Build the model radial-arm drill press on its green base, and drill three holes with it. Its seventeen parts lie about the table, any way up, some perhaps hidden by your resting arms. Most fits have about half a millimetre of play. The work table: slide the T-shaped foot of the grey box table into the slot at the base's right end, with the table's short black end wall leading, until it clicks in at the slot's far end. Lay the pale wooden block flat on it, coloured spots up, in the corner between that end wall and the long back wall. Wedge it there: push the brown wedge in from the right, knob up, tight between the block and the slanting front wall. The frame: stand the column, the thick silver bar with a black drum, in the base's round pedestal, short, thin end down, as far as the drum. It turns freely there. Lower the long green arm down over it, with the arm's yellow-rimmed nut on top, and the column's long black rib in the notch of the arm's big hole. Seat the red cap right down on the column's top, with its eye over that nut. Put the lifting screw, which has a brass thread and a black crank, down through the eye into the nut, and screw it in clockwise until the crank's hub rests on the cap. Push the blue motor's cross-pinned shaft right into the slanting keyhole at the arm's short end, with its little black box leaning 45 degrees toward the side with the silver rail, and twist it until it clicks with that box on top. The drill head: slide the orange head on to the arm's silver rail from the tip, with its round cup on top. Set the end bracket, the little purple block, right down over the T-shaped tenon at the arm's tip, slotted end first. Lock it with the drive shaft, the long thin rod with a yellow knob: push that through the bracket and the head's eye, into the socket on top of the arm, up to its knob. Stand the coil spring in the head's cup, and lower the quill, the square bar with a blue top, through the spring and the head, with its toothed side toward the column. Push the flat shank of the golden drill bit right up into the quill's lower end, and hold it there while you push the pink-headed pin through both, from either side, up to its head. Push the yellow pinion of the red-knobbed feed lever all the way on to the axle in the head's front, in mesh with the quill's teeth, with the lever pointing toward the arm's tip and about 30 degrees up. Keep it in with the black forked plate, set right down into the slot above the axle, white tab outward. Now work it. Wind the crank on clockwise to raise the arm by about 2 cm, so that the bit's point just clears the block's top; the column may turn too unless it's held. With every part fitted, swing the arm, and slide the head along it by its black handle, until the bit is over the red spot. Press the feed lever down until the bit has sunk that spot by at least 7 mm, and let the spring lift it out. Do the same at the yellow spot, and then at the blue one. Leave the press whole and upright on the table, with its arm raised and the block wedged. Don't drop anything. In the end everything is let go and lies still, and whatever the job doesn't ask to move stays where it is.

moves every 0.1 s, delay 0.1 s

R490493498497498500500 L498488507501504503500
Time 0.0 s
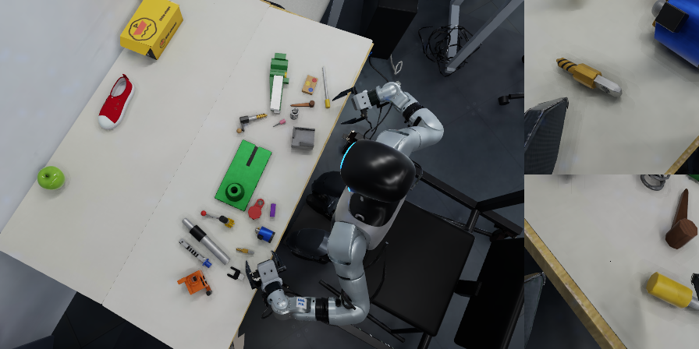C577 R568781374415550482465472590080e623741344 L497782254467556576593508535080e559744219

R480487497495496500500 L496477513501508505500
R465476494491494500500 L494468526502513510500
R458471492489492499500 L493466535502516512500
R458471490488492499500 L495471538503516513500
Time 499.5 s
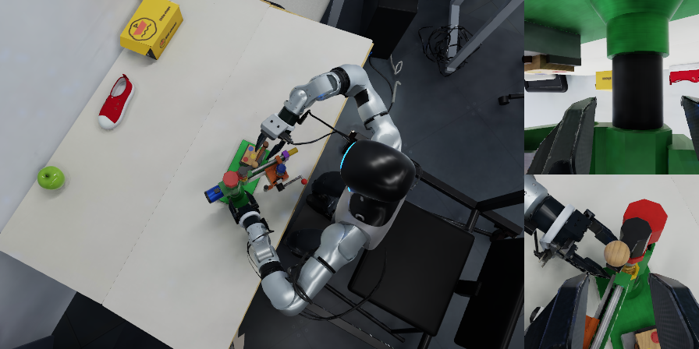C577 R503723318445551434424500565032e562710366 L484771301462550578410500456048e515721228

hold
hold
hold
hold
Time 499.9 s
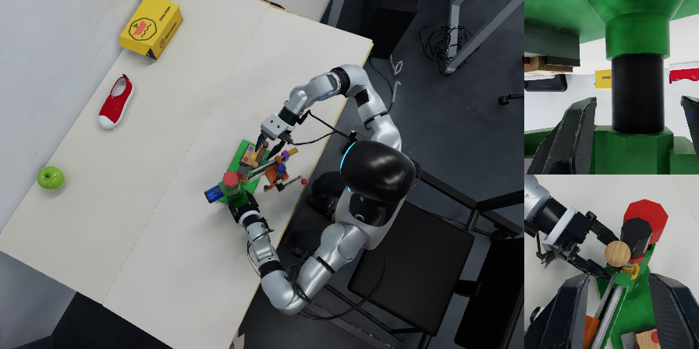C577 R503723318445551434424500564032e561710366 L483771301461549578410499456048e515723229

R495504495 L498504506
R492508491 L496507511
R490511490 L494509513500501500500
R492508496 L494506507
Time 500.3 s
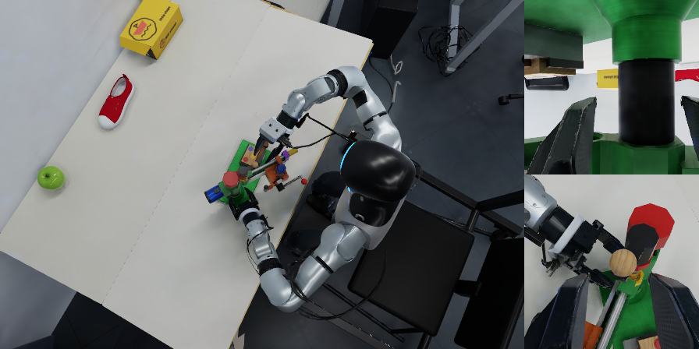C577 R501724315446551434423500563032e559711365 L483773305462548579410500456048e514725230

R493508497 L494504505
R493507497 L495503505
R493507495 L496504507
R493506496 L496504506
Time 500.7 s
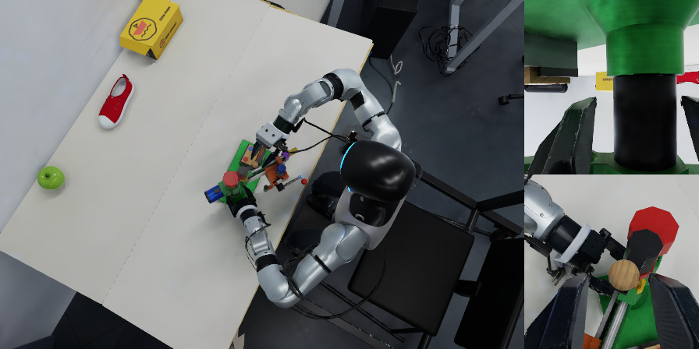C577 R499726313445551434423500564032e557712364 L481774307462549579410500456048e512727233

R494506496 L495503506e494499508
R494506497 L495503506e493498509
R495506498 L497503505
R496504500 L499504501
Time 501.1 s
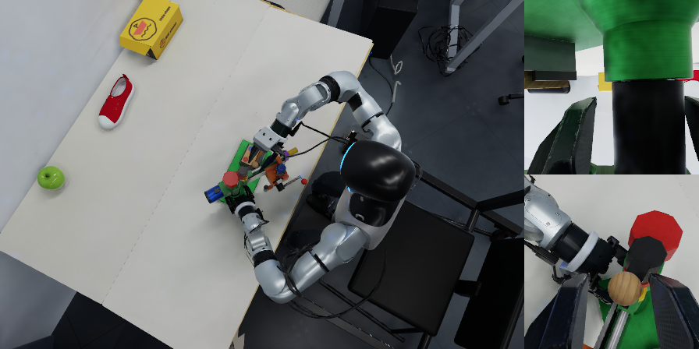C577 R498728312445551434423500564032e556713363 L480776309462549579409498458048e510727235

R497503501
R498502501 L498498501
R499502500 L498498501
R499502500 L498498501
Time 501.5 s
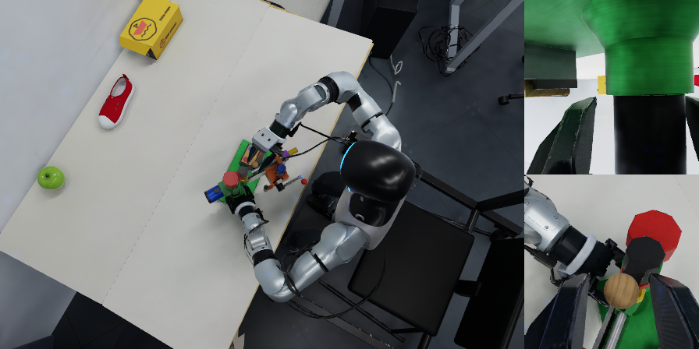C577 R497728312445551434423500564032e555713363 L480776309462549578410499457048e510727235

L499498501
hold
hold
hold
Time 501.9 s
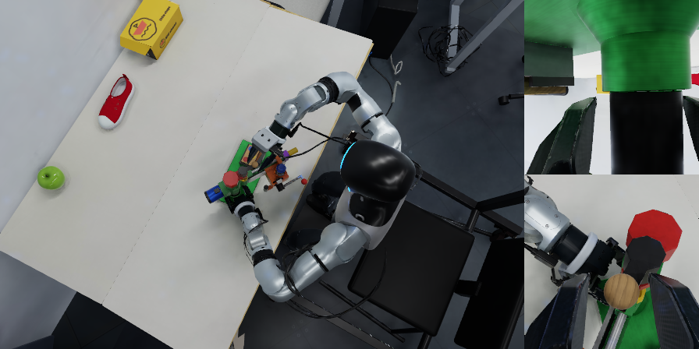C577 R497728312445551434423500564032e555713363 L480776309462549578410499457048e510727236

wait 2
R500500500500501500467 L500500500500500500460
R500500500500501500467 L500500500500500500460
R501500500500500500481 L501500501500500500465
R501500500500500500483 L502500501500500500467
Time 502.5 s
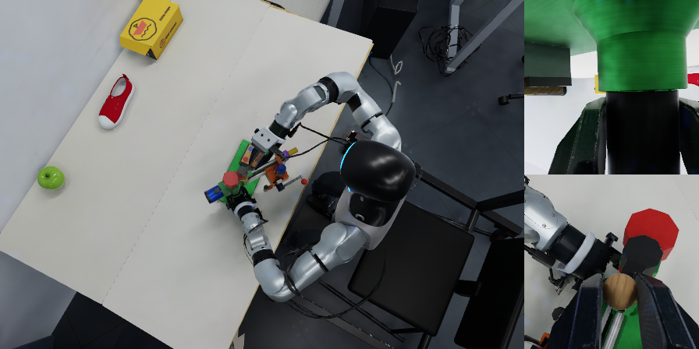C577 R497728312444551435424500565017e555713363 L479776309461549578410498456034e510727236

R500500500500500500483 L502500501500500500467
R500500500500500500484 L502500501500500500467
hold
hold
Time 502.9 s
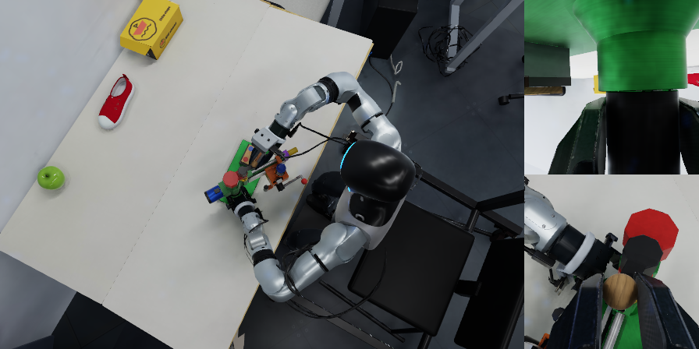C577 R497728312444551435424500565017e555713363 L479776309460549578410498456034e510727236

hold
hold
R501500496
R503500491
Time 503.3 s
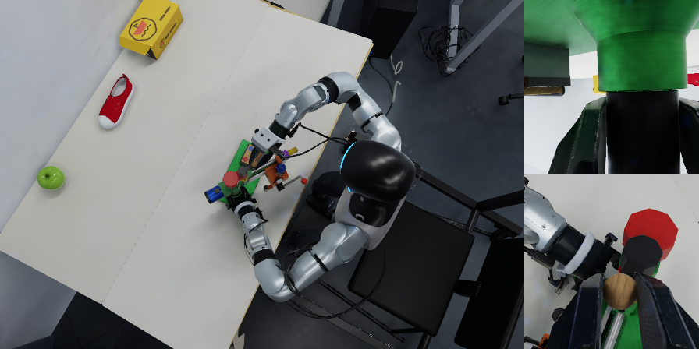C577 R497728312444551435424500565017e555714362 L479776309460549578411498455034e510727236

R502500487
R502500486
R499500487
R498500486
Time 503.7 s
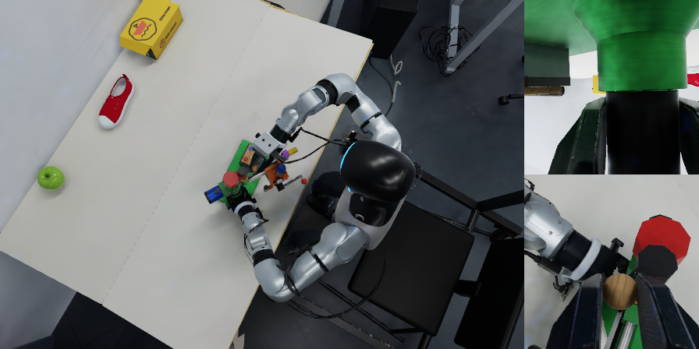C577 R497728308444552435424499565017e553714361 L479776309460549578411499455034e510727236

R496500485
R495500486
R493500488
R491500490
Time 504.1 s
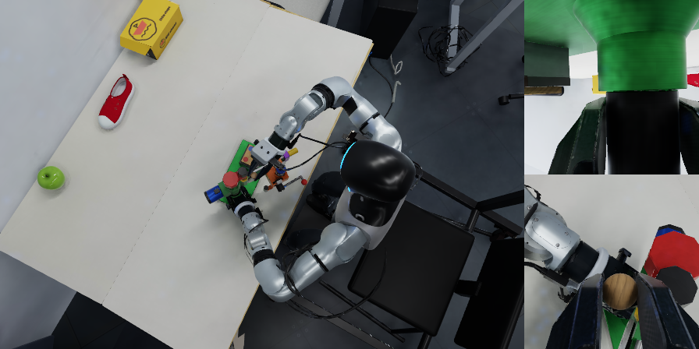C577 R496728303444551435424500565017e550714359 L479776309460549577411499455034e510727236

R489500491
R488500492
R487500494
R486500496
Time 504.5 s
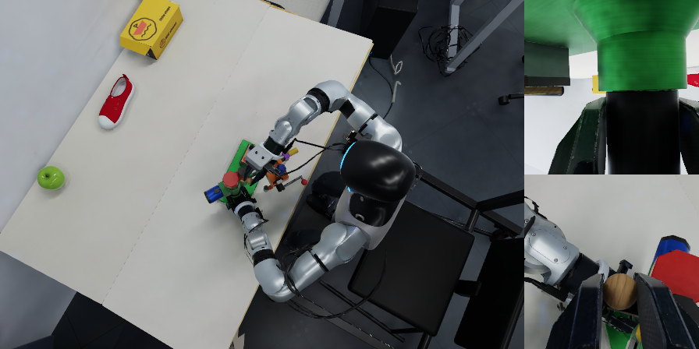C577 R492728300445552434424500565017e547713355 L479776309460549577411499455034e510727236

R486500498
R485500500
R485500502
R484500504
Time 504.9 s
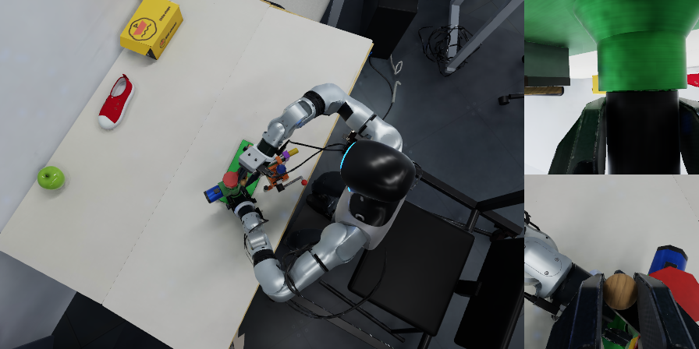C577 R489728299446551434423501564017e545712353 L479776309460549577411499455034e510727236

R484500506
R485500508
R486500510
R486500512
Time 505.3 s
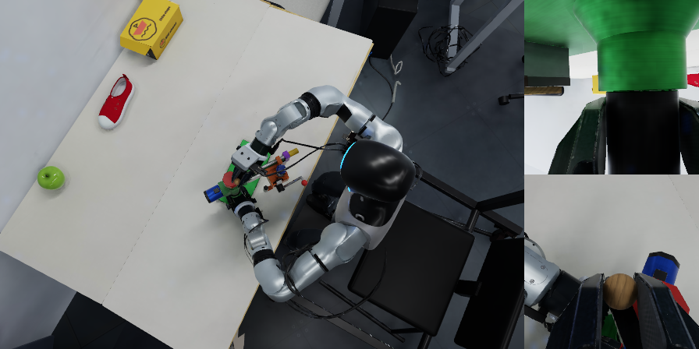C577 R485728301446551433423502563017e544711351 L479776309460549577411499455034e510727236

R487500514
R488500516
R490500517
R492500518
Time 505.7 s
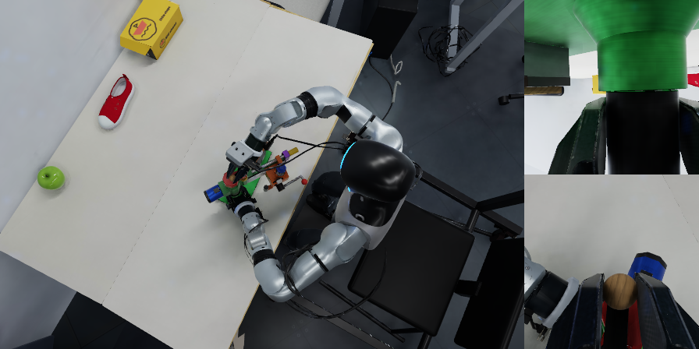C577 R482728303447550432422502563017e544711351 L479776309460549578411499455034e510727236

R494500520502503501490
R495500521502503501490
R498500522502503500490
R500500522
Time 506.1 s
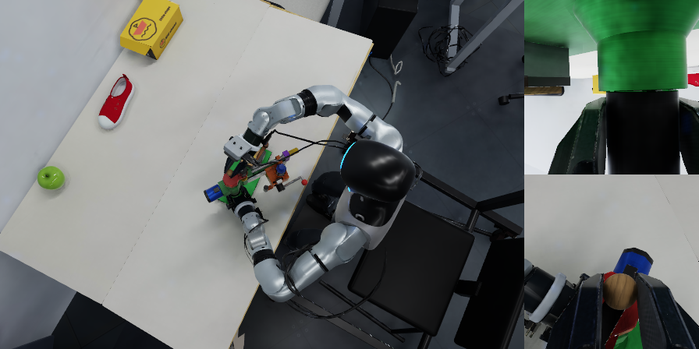C577 R480728307445550433423501564017e545710352 L479776309460549578411498455034e510727236

R503500521
R506501518
R508500514
R509500512
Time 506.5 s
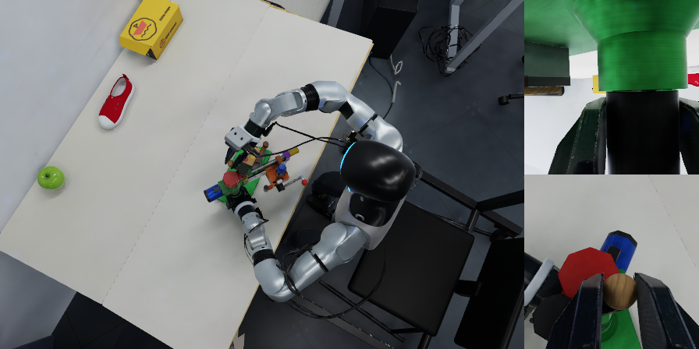C577 R481728314444551435425501566017e547710355 L479776309460549578411498455034e510727236

R510500510
R511500509
R513500507
R514500505
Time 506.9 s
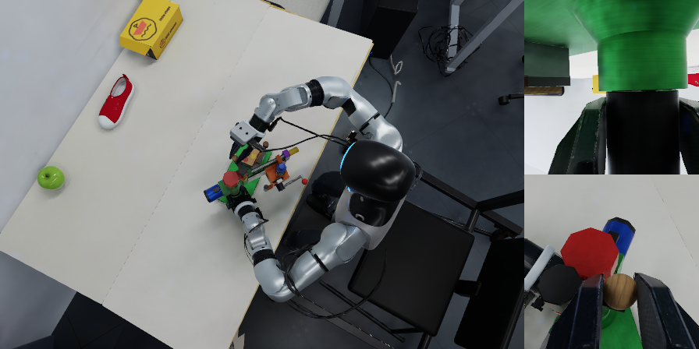C577 R485728317444551435425500566017e550711358 L479776309460549578411498455034e510727236

R514500503
R514500501
R515500500
R515500498
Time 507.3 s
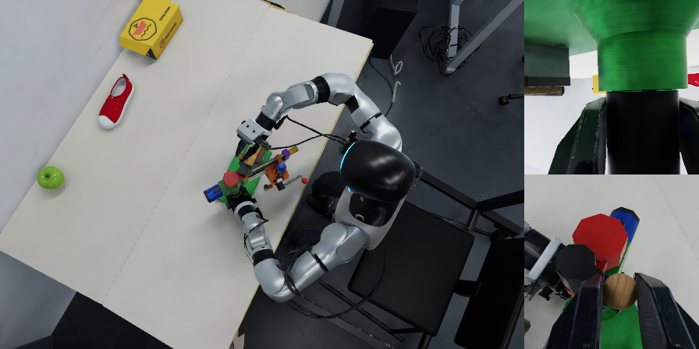C577 R489728318443551436425500566017e553711361 L479776309460549578411498455034e510727236

R515500495
R515499494
R514500491
R514500489e502505502
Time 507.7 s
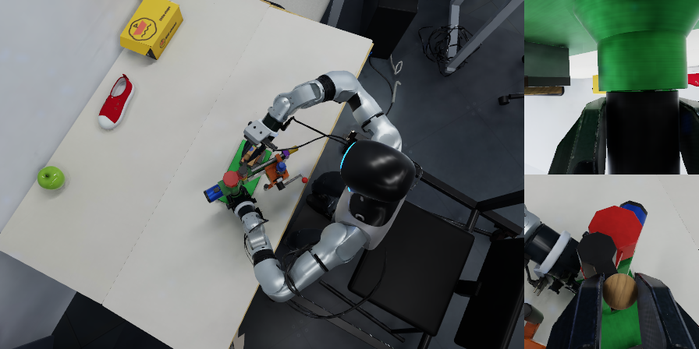C577 R493728317442551437426499567017e555712363 L479776309460549578411498455034e510727236

R513499488
R513499485499497499490
R512499482499496499490
R510499481499496499490
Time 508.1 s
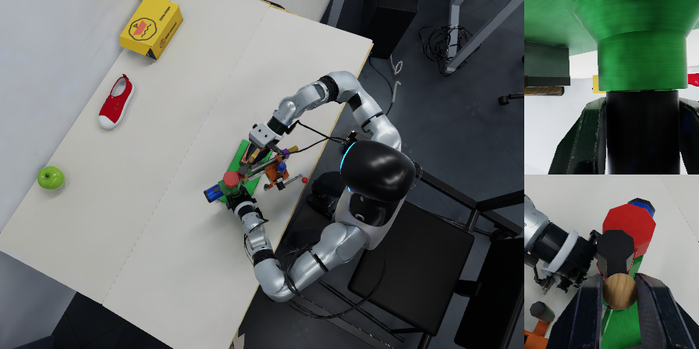C577 R495728315440551438427498569017e556713363 L479776309460549578411498455034e510727236

R509499479498496499490
R507500478498496499490
R505500477498496499490
R503500477499496499490
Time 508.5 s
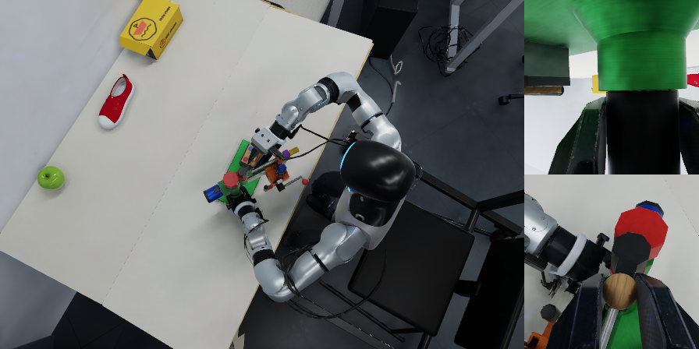C577 R496728311441552437427499568017e554714362 L479776309460549578411499455034e510727235

R499500478499497499490
R495501484
R493500487
R492500489
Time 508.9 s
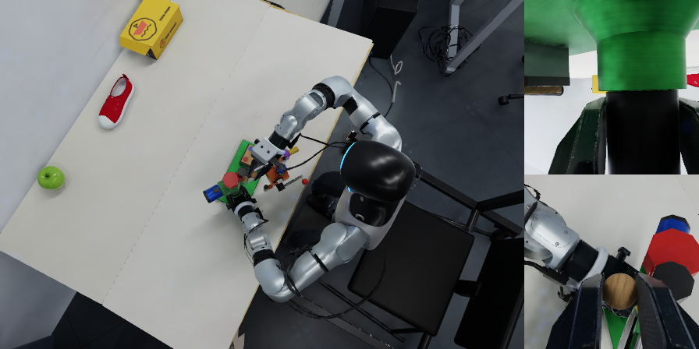C577 R496728304444552435424500565017e551713359 L479776309460549578411499455034e510727235

R491500491
R491500494
R491500495
R491500496
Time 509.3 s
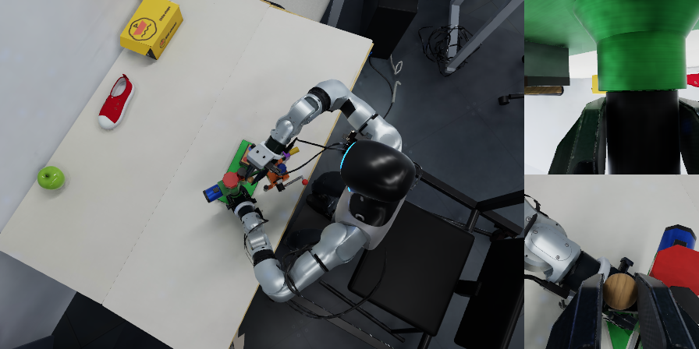C577 R494728301445552434424501565017e548713357 L479776309460549578411499455034e510727235

R490500497
R490500498
R492500499
R495500501
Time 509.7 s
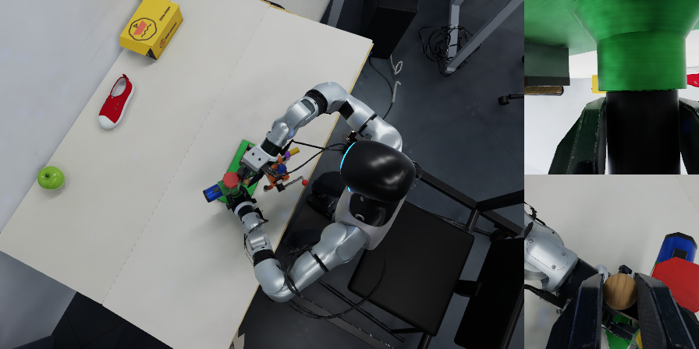C577 R491728300445551434424501565017e547713355 L479776309460549578411499455034e510727235

R497500501
R497500501
R498500501
R498500501
R498500501
R498500501
R498500501
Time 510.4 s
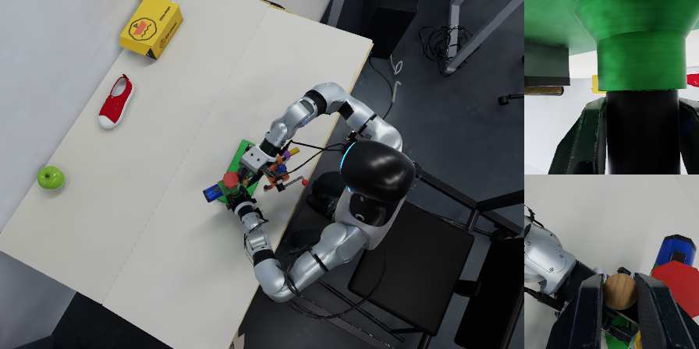C577 R491728300445551434424501565017e546712355 L479776309460549578411499455034e510727235

hold
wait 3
R500499500500499500525 L501499502500501500525
R501498498499499500525 L501498503501501500525
R502498497499499500520 L501498502500501501521
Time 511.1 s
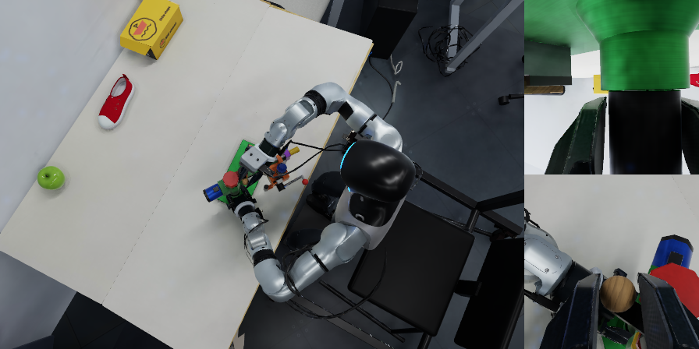C577 R490728301443552436425499566037e546712354 L482776310464549579409501458054e510727236

R505497494498497499500 L494499498499498502505
R505497494498497499500 L492499496499497502500
R505497494498497499500 L492499496499497502500
R505498494498497499500 L492499496499497502500
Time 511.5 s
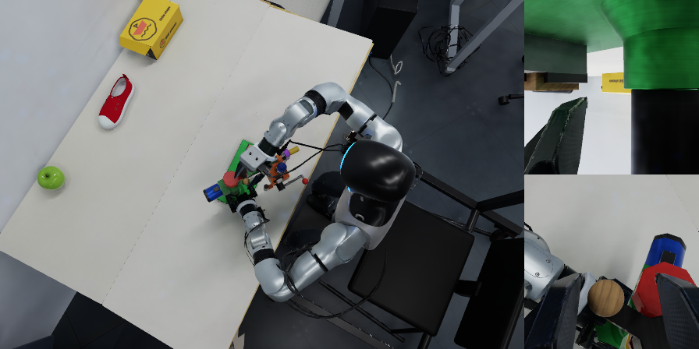C577 R490728301443552436425499566040e546712354 L482775310464549580409501459058e510727236

R505498494498497499500 L492499496499497502500
R505498495498497499500 L493499497499497502500
R503498497 L495499498
R501499498 L497500499
L499500499
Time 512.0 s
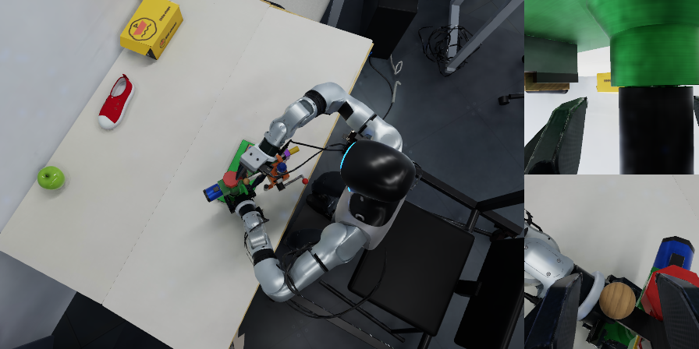C577 R491728300445551434424501565040e546712354 L480775310462549579410500456058e510727236

hold
hold
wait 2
R507494509 L503496493
R513487518499500501500 L505492485
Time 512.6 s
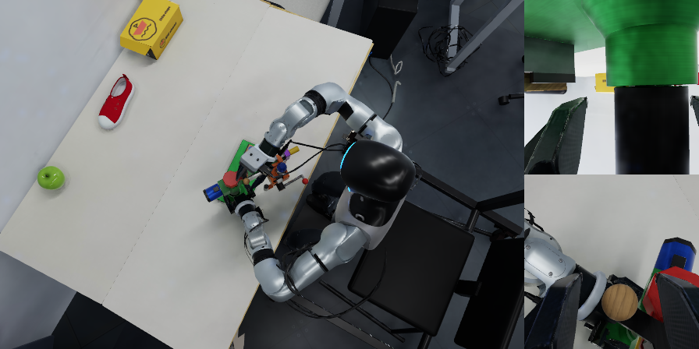C577 R491727300445551434424501564040e548713356 L480775309461549578410499456058e511726235

R512488530493502502500 L507489481
R508494535486502504500 L510488484
R503497526487502504500 L508491490
R499498524487503507500 L505496496
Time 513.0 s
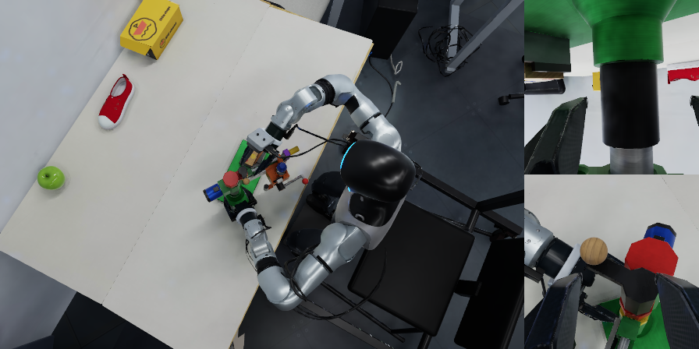C577 R494725312441540430426508567040e556717363 L482771302460549578410497456058e513722231

R496501524485503507500 L503499501
R495507533482506508500 L501496495502496497500
R495506532482507510500 L500491490503491495500
R498509534483509511500 L500486485504485493500
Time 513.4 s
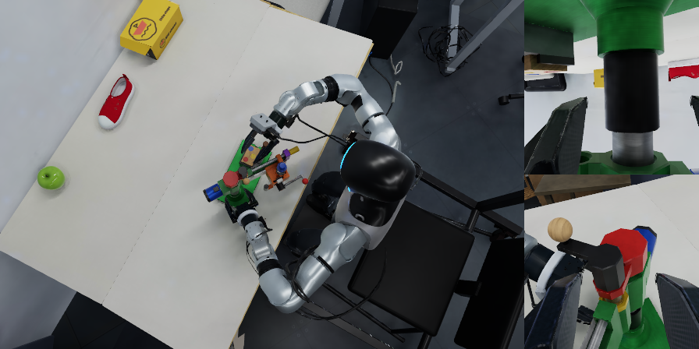C577 R493729321435522428430518569040e563725366 L482769301458548577412499453058e515720229

R501511535484510512500 L500484485504482491500
R506514535486512513500 L502485486504481490500
R510515533489513513500 L502488488504481490500
R510509523493509511500 L502492493504486492500
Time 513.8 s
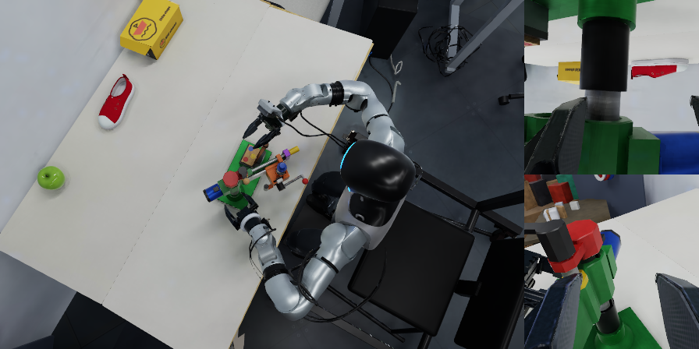C577 R495737333423501436438525575040e574736367 L481764296447550568425509435058e518715226

R514509519495509510500e524521494 L502494494503487493500
R518514520496510510500 L501494492503486492500
R519517519496510509500 L501494492503487492500
R522514515499510510500 L501494493503487492500
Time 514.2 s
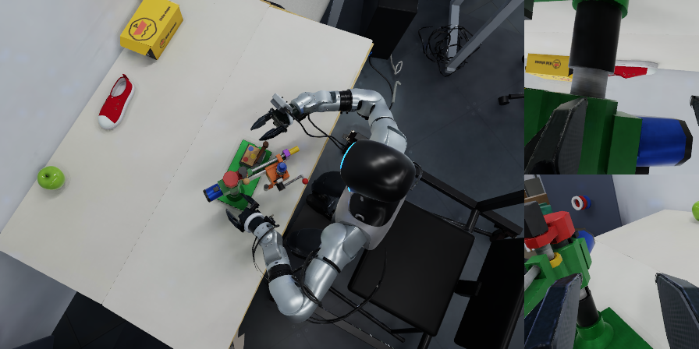C577 R500743341416489447446525581040e584744364 L481761294440552561437516424058e519712226

R527517512500510509500 L502495493502487491500
R530520510500511508500 L502495493502486491500
R531517504502510508500 L502496492502486490500
R534518499504509507500 L502497493502486490500
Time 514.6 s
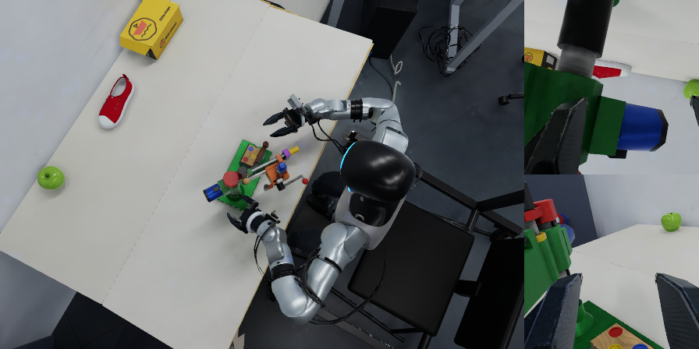C577 R509750345410481460456522587040e595748359 L481758292436556553451523416058e520710225

R534517497505509506500 L502497492502487490500
R535516491505508506500 L503497493503487490500
R535515486506507505500 L503497492502487489500
R535515482507506504500 L502498494502487489500
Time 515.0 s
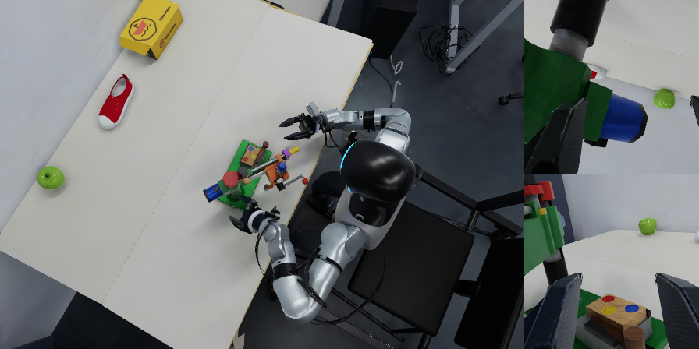C577 R521757344407478470466515593040e605751353 L482755290435562545467530411058e520709225

R532514476507504503500 L502498493502487489500
R530514470507503502500 L503499494502487488500
R528514466506502501500 L503499494503488488500
R519510474504500500500e515502479 L503498493503486486500
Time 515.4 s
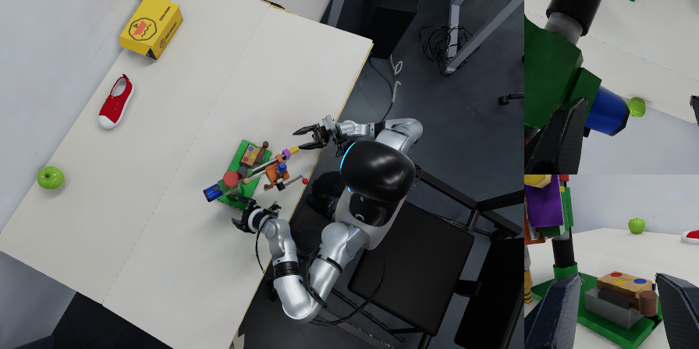C577 R531762338406477475473505596040e612751346 L482753288437568537484535408058e520708226

R510504483e508501487 L504498493503485484500
R504502491 L504497493503484482500
R504503492 L504498493504484481500
R504504492498498498500 L504499494504484480500
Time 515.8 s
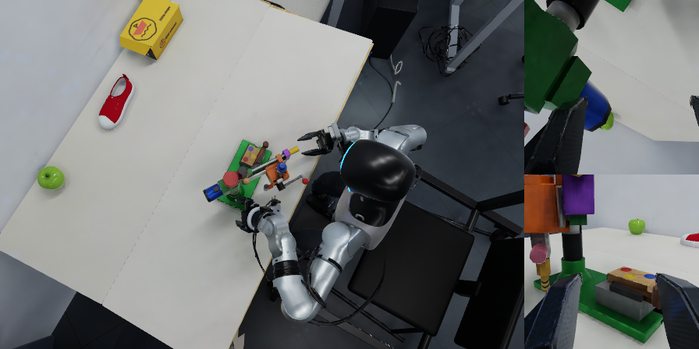C577 R532762336406477474473502596040e614752342 L483751286445578530506539408058e520707226

R504503492498498498500 L505499495505484480500
R503502493 L505499496505485480500
R502502495 L505498496505486480500
R501501498 L504498497506487479500
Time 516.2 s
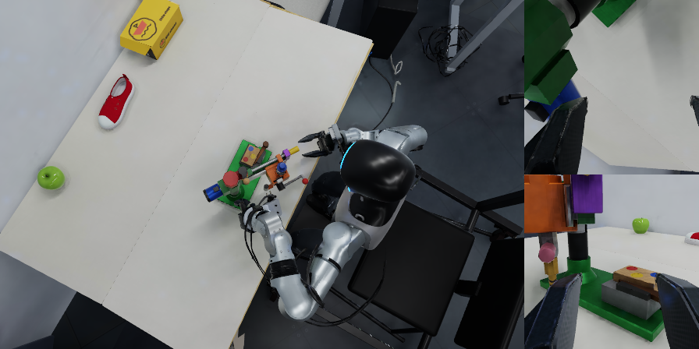C577 R533763334406477473472503596040e615752342 L485749285458587525530540413058e519707227

L504498498506487479500
L505498499507488479500
L506498500508489479500
L506498500508490478500
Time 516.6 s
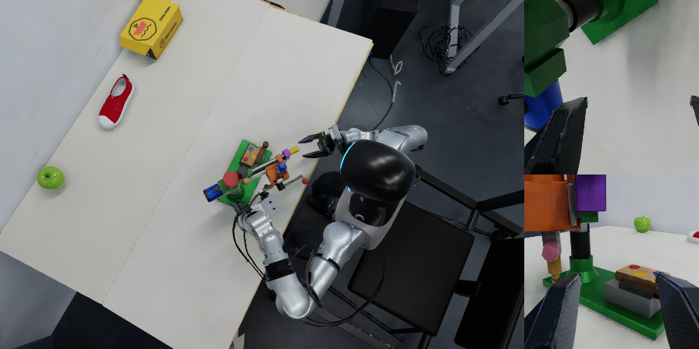C577 R533763334406477473471503596040e615752342 L486748284476593527551536422058e518707228

L506498501509491478500
L506498502510492478500
L506498503510492479500
L506499504511493479500
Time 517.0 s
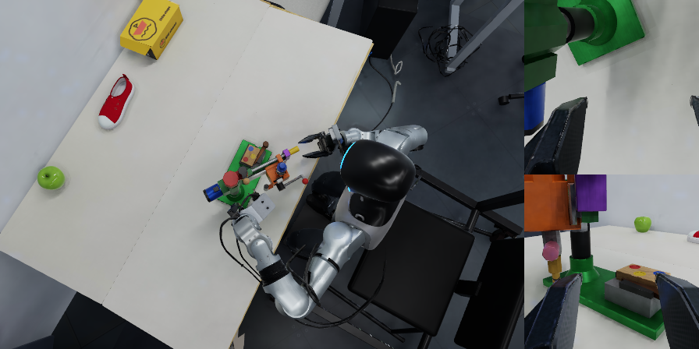C577 R533763334406477473471503596040e615752342 L488747284496594534566529431058e518707228

L506499504511494479500
L507499504512494478500
L507500504512495478500
L507500505513495479500
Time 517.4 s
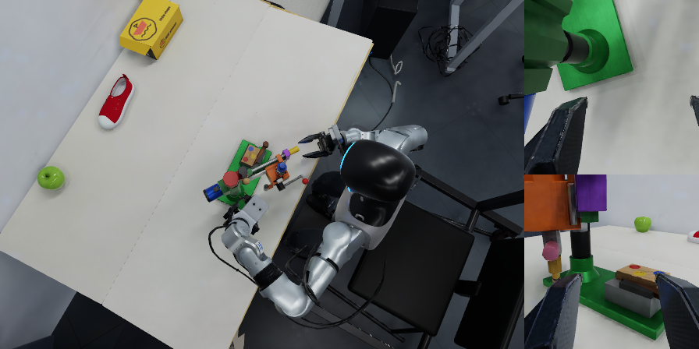C577 R533763334406477473471503596040e615752342 L490747285515588546577519439058e517709228

L507500506514496480500
L507499507515496480500
L506499507516497481500
L506499508517497481500
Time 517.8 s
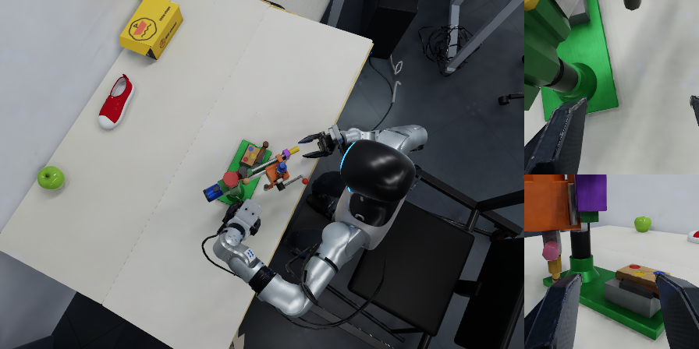C577 R533763334406477473471503596040e615752342 L492747286531574560583510445058e516711229

L506499508518498482500
L506499509519498483500
L505499509519498484500
L505499509520498485500
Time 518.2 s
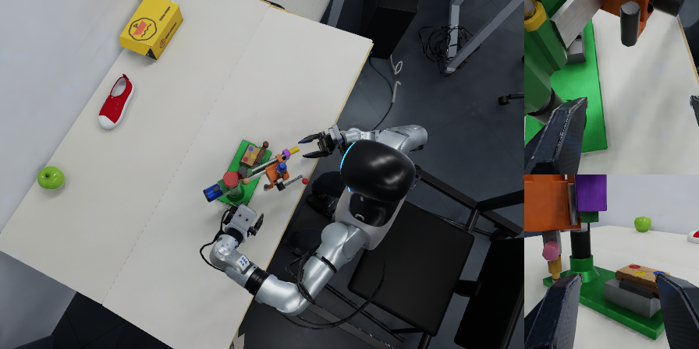C577 R533763334406477473471503596040e615752342 L495748289543553573585503447058e515716229

L505500509520498486500
L505501510521498487500
L505501511521498488500e499529503
L502500508514498492500e500521502
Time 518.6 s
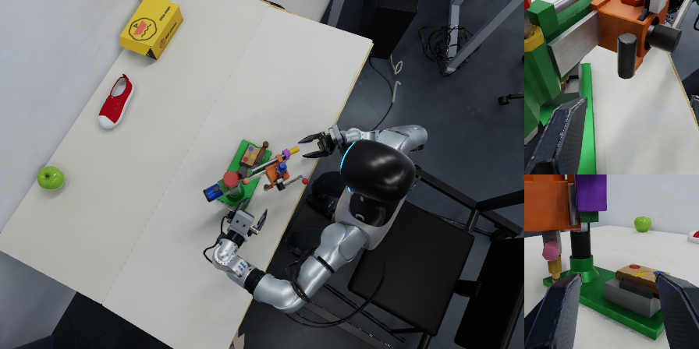C577 R533763334406477473471503596040e615752342 L498750292550527582586500448058e514722230

L499498507511498496500
L498497507508499498500
L501502507508499496500
L501503506507498496500
